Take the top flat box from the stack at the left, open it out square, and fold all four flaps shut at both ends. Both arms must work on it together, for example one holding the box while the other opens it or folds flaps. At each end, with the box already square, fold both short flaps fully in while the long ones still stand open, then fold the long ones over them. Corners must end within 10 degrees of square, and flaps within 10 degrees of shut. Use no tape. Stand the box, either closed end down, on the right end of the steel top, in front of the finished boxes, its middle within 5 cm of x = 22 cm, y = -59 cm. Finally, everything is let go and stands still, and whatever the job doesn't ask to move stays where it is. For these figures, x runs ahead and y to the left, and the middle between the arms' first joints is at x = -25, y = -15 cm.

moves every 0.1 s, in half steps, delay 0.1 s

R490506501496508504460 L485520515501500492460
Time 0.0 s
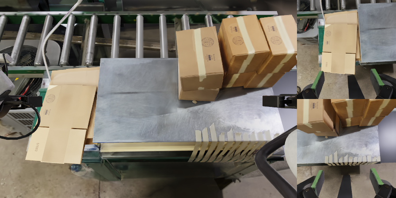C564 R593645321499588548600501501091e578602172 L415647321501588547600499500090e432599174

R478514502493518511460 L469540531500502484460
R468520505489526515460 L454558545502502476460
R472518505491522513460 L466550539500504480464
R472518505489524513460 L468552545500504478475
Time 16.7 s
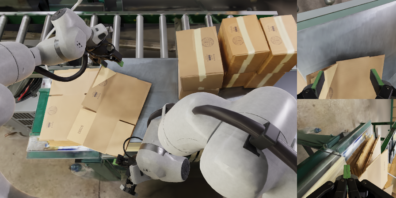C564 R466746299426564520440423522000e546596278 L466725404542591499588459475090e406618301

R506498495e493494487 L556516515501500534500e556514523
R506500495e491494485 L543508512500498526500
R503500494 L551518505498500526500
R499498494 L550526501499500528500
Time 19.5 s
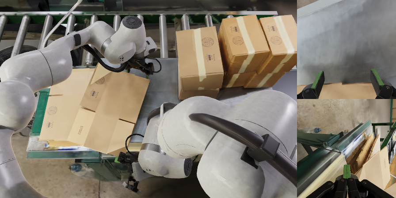C564 R468745301425564519440423522000e544595275 L489732397502600502596499472090e411635310

R496502500 L480420422496504504500
R496502498 L480422416495504507500e450436463
R496502500 L473422402495506507500e443430455
R498502502 L467428391493506507500
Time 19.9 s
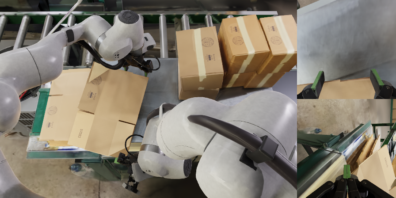C564 R467745300425564518439423521000e544595275 L488722392502600503595498470090e405629306

R498502504 L465440389495506507500
R501500508 L462452377493504507500
R501500512 L462464371491504507500
R501500514 L463474369491504507500
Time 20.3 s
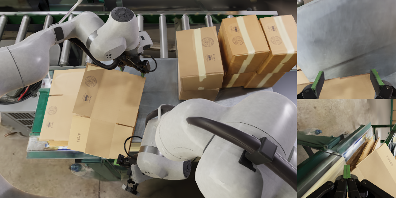C564 R467745298425564517439424521000e543595274 L484712385503600505595499468090e397623301

R504500516502506500500e489498487 L473492384489502507500
R504500516502506500500e489498487 L476500394489502507500
L480496414492502505500
R493500489 L483490427494502505500
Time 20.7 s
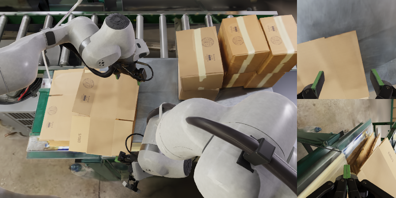C564 R468746302426564520439423522000e543595274 L481711373501600502595499467090e391619295

R493498485 L484488435
R497498488 L484490441
R502500496 L487492449
R504500500 L489494451
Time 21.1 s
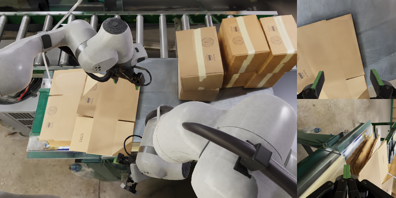C564 R466745300426564519439423522000e542595273 L479710369501600502594500467090e389617293

R506500501 L491496451
R506500499 L491498451
R504500498 L491498453
L494498458
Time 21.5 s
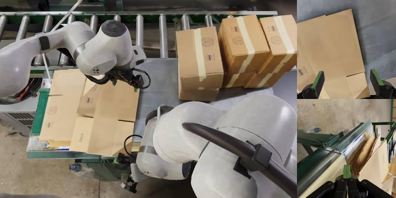C564 R467746300426564520439423522000e542595273 L478710366500600502594500467090e387616291

Re495498492 L497498464
Re495498492 L499498468
L499498470
L498498476
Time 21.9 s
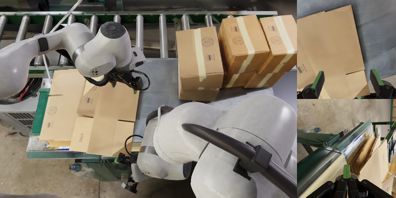C564 R467746300426564520440423522000e541594272 L478710363500600500594500467090e387615290

L496498484
L497498492
hold
hold
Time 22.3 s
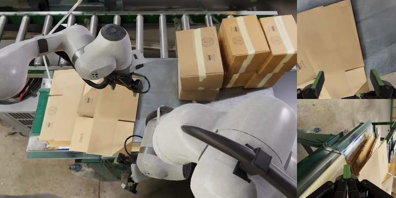C564 R467745300426564520440423522000e541594272 L477709361499600500594501467090e387612288

hold
L502502502
L502502502
L502502502
L502502502
L504502502
L504502502
L504502502
R506500499 L501508532498498498500
R512500499 L498512560500494498500
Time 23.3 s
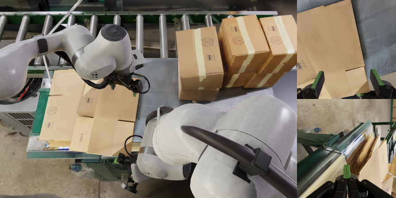C564 R467745300426564520440423522000e541594272 L477709361499600500595501467090e388613289

R518500498 L496516589500492498500
R516498500 L499516576
R518496500 L504518580498494500500
R518494500 L502522586498494502500
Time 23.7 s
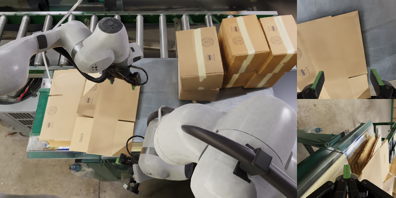C564 R469746300426564519439424522000e542594271 L476711371501600500596499472090e390616292

R522494502 L499524599500494502500
R518494502 L499518578
R518494504 L498522581498494504500
R520494504 L494526585498494504500
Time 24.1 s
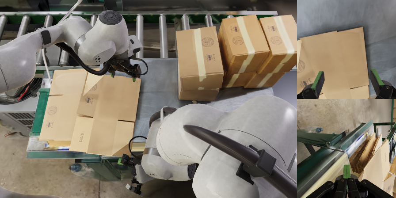C564 R472746299426564519439424522000e542593271 L476715382502600500597498475090e394620298

R522496504 L491532597499492506500
R518496504 L493524579499494506500
R515496505 L495534577499494506500
R509494505 L493540579501494506500
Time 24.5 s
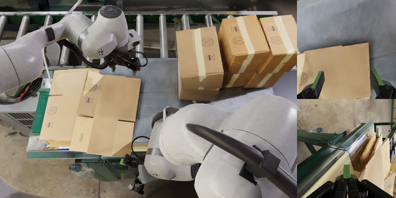C564 R474746299426564519439424522000e543593271 L475719392503600499598497479090e399626303

R505494506 L490548589501494508500
R505496506 L491536573501496508500
R505496506 L494548563501494508500
R505498506e499498494 L493560555501494508500
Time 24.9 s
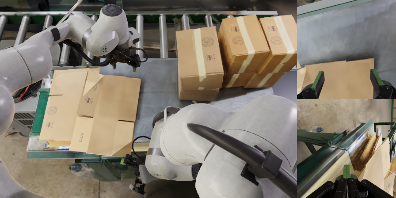C564 R474745299426564519439424522000e543592271 L475727400503600499598497483090e404633307

R502498504e497498494 L491572555503492508500e537574529
L492570541503494506500e524570522
R498500496 L495566529502494504500
R495500494 L495546511502496504500
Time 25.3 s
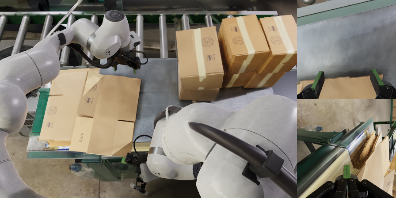C564 R475745300426564520440423522000e544592271 L474739403502600498599498484090e406641310

R496500496 L494528505505496506500
R499500506 L492508499507496505500
R502500518 L491496493509496505500
R502500522 L489490491509496505500
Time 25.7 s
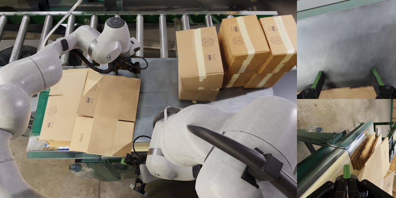C564 R475745300426564519440423522000e543592270 L474744402502600497599497484090e405645310

R502502522 L489490487507496505500e475494490
R500502518 L489490491507496505500e479496492
R497504514 L491490495505496506500
R493504511 L502490498505500506500
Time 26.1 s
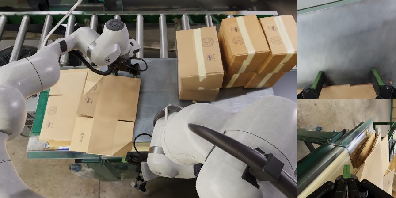C564 R475745301426564519440423521000e544592270 L474744400502600498599498485090e403645310

R491504509 L512490499505504506500
R485504507 L526490496505510506500
R481504508 L536490495505514506500
R477504508 L542490494505518506500
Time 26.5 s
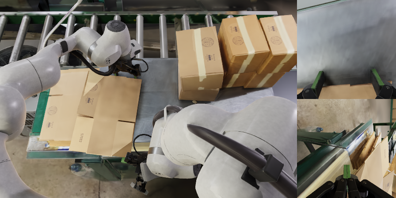C564 R474745300425564518439423521000e543592270 L476744399502600498598498482090e404645310

R475504510 L542490496503520506500
R477506512 L536490497502518504500e515514507
R481508516 L522490500502512504500e509516505
R486510517500506498500 L514490501502510504500
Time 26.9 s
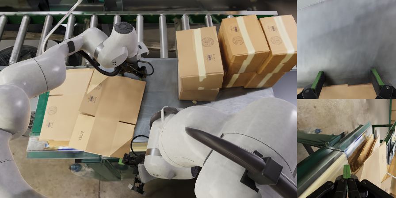C564 R472744299424563517440423520000e543592269 L483744397502600499597498474090e406645311

R486512517500506496500 L510492501501510506500
R485512515500506496500 L510490501501510506500
R485514515500506496500 L510490499501512506500
R487514515500506496500 L510490501501510506500
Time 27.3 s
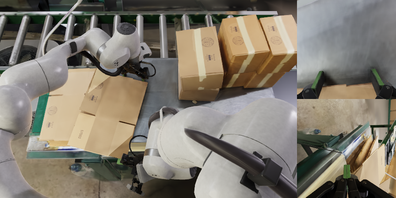C564 R470743299424562517441422520000e542592269 L485744397503600499596497471090e407647311

R490516517499506494500e484512504 L510490501501510508500
R494518517499506494500e484512506 L506490501503508508500
R496518518501506494500 L500490504503506508500e508508503
R498518518501506494500 L497490506503504508500
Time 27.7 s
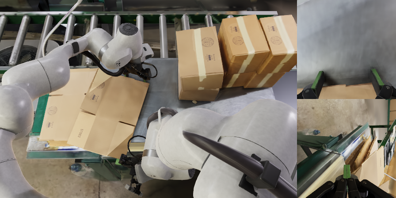C564 R469743298424562517441422520000e541592268 L487744396502600499595497468090e407647311

R500518520501506494500 L495490507501504506500
R502518518501504494500 L493490507501502506500
R502516518 L492490505501502506500
R502512516 L492492505
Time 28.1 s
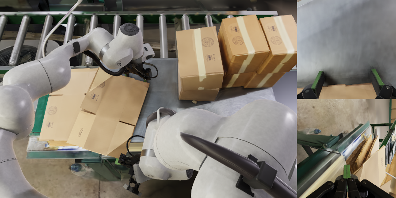C564 R468744299425564518440423522000e541593268 L487743397501600500594499467090e407648311

R503508512 L496496500
R503502510
R505500508 L500502496
R505500508 L502504496
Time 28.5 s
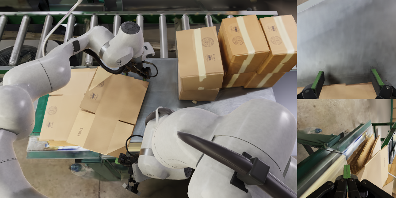C564 R468745300426564519439423522000e540594269 L486743397500600500594500467090e408648311

R505500508 L502504496
R505500508 L502502496
R505500508 L502502496
R505500508 L500502496
R505500508 L500502496
R505500508 L500502496
R505500508 L500500496
R505500508 L500500496
R505500508 L501500508498498500500
R505500508 L502500520
R505500506 L484500524500496500500
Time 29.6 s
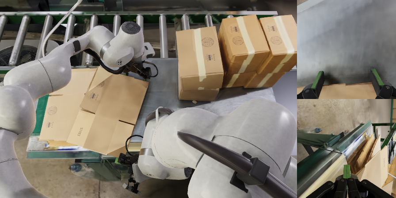C564 R468745300426564519439423521000e540594269 L486743398499600500594501467090e408648311

R504498504 L468498523500494500500
R502498502 L468496503500494498500
R502498502 L472496485500494498500
R502498504 L480496476
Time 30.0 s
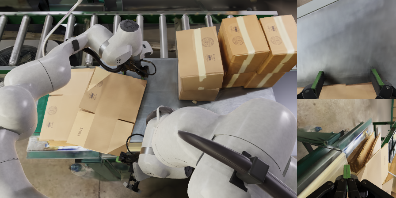C564 R469745301426564520439424521000e540594269 L483743400499600499595501469090e408649311

R503498506 L489494471
R503496508 L493496473
R503496510 L498496474502496500500
R503496512 L498498476
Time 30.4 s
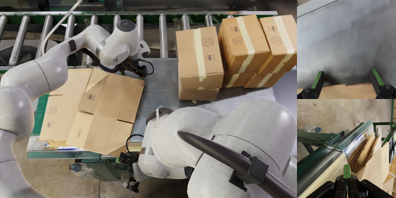C564 R469746301426564519439424521000e540594270 L482743399499600499595500470090e406649311

R505496512 L498498476
R505496512 L498488476
R505496512 L496480476502494500500
R505496512 L493462473502494500500
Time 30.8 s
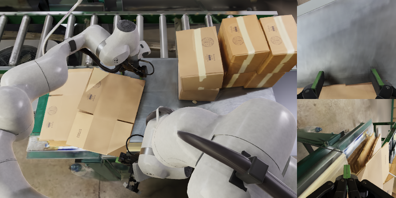C564 R469746301426565519439424521000e540594270 L482743399500600499595500470090e406648311

R503494512 L491446469502494500500
R503494510 L486424461500494502500
R501494508 L481406452500494502500
R501494506 L480420454498494504500e460442476
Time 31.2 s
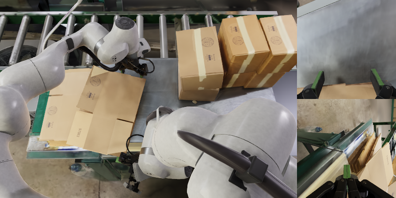C564 R469746301426565520439424522000e540594270 L483735398501600500596499471090e403646310

R500494498e497496488 L478424442498496504500
R497496488e495496486 L480426436
R491496473 L484430437
R484496461496494502500 L479430430502494502500
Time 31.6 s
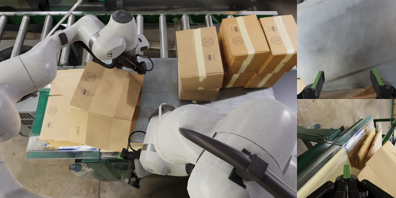C564 R471746306427565522439424522000e540594270 L481724391500600499595499469090e398640306

R482496456496494502500 L476430422502494502500
R482496456496494502500 L476438420502494502500
R482496456496494502500 L472446412502492502500
R484496457496494502500 L469456411502492502500
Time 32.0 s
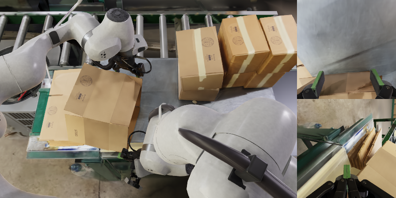C564 R471746305427565522439424522000e540594270 L479715382501600499595499468090e390635302

R484496457496494502500 L472466412502492502500
R486496463496496502500 L478480434502492502500
R493496473 L482488439502492502500
R498494484 L487492447500490502500
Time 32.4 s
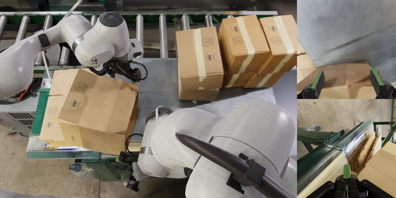C564 R468746301426565520438424521000e539594269 L475710372500600499595500467090e384631296

R501494494 L489494449500490500500
R502492500 L490494455500490500500
R500490502 L490496459500490500500
R500490504 L493498465500490500500
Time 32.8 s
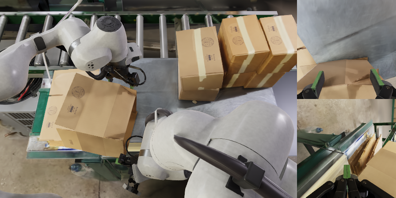C564 R468746300426565519439424522000e539594268 L474709367500600499595500467090e381629293

R500492504 L495500466500490500500
R500496504e497496490 L495500468502490500500
Re495498490 L495502468502490500500
L495502470502490500500
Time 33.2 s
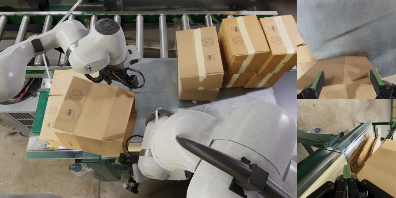C564 R469745300426564520440423522000e539593267 L473709365499600499595500467090e379628292

L498502476502490500500
R498502496 L500502482502490498500
R498502496 L501504486500490498500
L501504488500490498500
